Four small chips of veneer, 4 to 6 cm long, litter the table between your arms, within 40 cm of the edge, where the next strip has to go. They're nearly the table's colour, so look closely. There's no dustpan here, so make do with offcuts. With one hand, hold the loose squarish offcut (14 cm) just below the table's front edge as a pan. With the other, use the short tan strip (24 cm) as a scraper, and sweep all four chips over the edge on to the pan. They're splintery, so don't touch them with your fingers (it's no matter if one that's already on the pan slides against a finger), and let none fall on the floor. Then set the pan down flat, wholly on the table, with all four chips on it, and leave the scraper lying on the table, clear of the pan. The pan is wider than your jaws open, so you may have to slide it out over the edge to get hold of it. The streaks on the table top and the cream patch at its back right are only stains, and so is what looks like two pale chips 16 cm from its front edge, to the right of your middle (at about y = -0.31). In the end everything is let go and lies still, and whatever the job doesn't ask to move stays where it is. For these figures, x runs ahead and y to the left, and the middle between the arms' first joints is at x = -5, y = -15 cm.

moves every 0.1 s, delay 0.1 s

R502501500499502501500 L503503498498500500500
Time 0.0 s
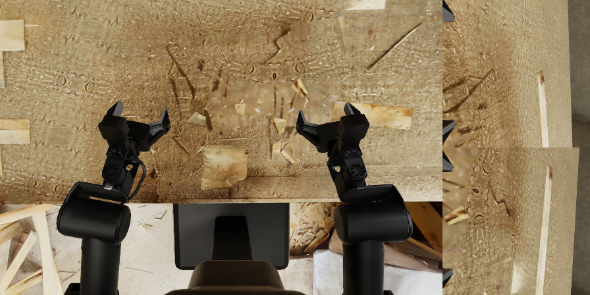C596 R560683261488562578599499516107e573635136 L450680263514559580599498484107e430637137

R504503500498504502500 L507505496497500500500
R509505500497509503500e501502504 L515509494494499501500
R513507499495512505500e500503505 L521514491491499501500e498505511
R517510498493514505500 L527515490489499500500e500507515
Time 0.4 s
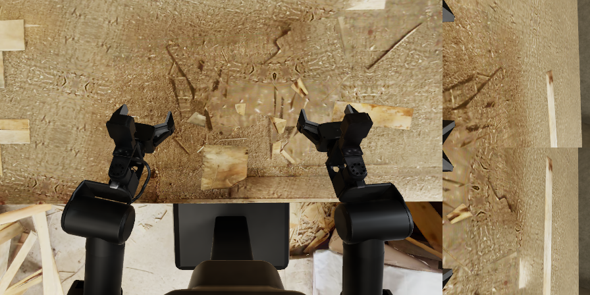C596 R562685261492564576600504507107e571636137 L453684260512565575599498486107e432638138

R519510500493516506500 L528517489488500501500
R518510500493517507494e483507511 L531517489488500501500
R520510500493517507494e490507512 L530518488488499501500
R520511499493516506494 L529519488488499501500e518509517
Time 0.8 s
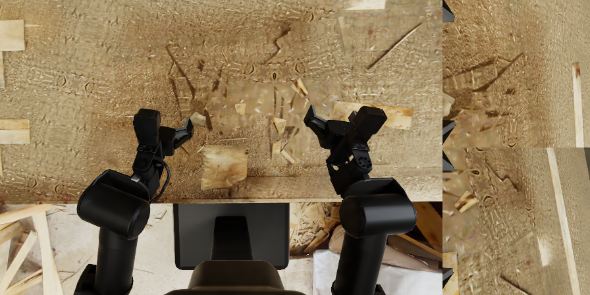C596 R569689260502572569598512484104e566638140 L463692255509577563599498487107e436641144

R519511499493517507500 L529519488488499501500e516508519
R519511499493517507500e504505513 L528520488488499501500
R520511499493517506500 L530520488487499500500
R521511499493516506495 L530520488487499500495
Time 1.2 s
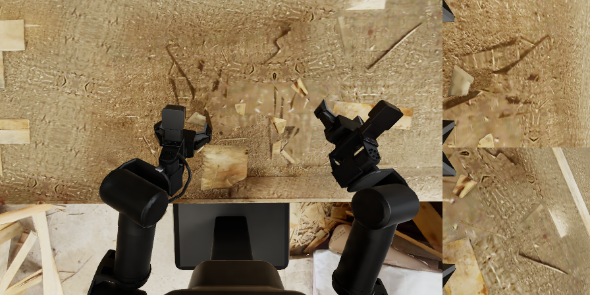C596 R576694258510580560589519460100e565641146 L474700249506587548599499490107e445644151

R519511500493516507495e505504514 L529519488488499501495e512505522
R520511499493517506495e506504514 L528520487487499501495
R520512499493517506500 L526521488487499502500
R518512499493516507500 L527521489488499502500
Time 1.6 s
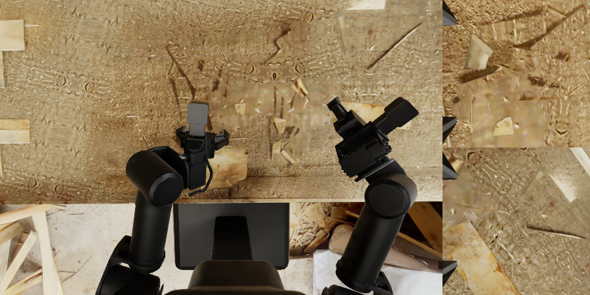C596 R583699257515586548575521438095e566642151 L486708243504595532600499492102e451646159

R518511500493517507500e504504516 L528521487488499501500
R519511499493517507500e506503515 L526519488488499501500
R518511499493516506500 L523518489489499501500e499501526
R518511499493516506494 L517513493492500501500
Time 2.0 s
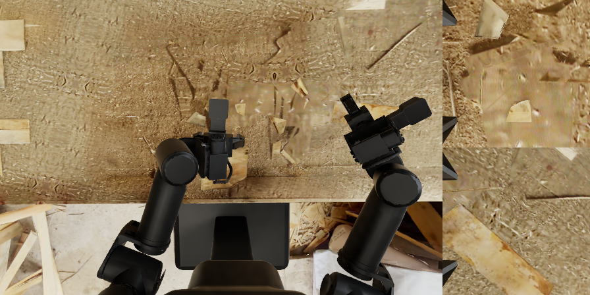C596 R590703256516592535556520420094e567644157 L496715238502599515600499495102e452647168

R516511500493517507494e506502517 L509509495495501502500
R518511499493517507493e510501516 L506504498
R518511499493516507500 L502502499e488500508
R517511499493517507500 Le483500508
